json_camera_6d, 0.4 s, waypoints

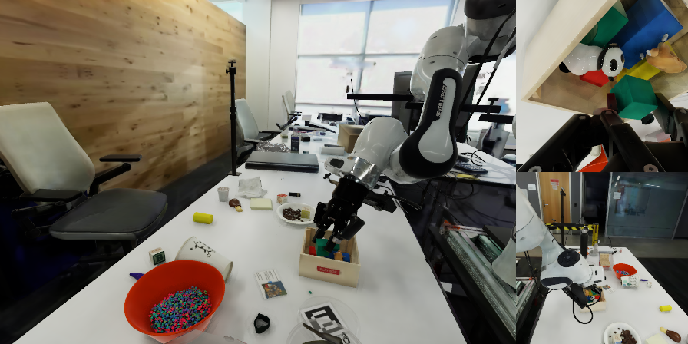R 157 172 601, -49 87 -8, 43 16 -89, 41. Camera 430, 1 -94 -33
{"arm": {"position": [0.157, 0.172, 0.601], "rotation": [0.755, 0.473, 0.455, 0.433, 0.161, -0.887], "gripper": 0.041}}

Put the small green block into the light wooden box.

{"arm": {"position": [0.150, 0.181, 0.604], "rotation": [0.754, 0.472, 0.456, 0.436, 0.159, -0.886], "gripper": 0.001}}
